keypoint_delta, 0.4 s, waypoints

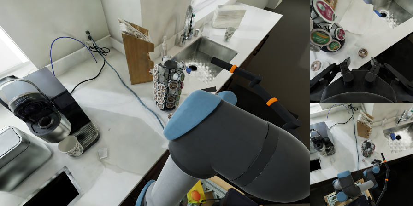R 271 733 500, -13 87 48, 97 0 25, 68. Camera 817, 0 82 58, 100 0 0

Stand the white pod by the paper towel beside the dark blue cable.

R501531535495500498504500501
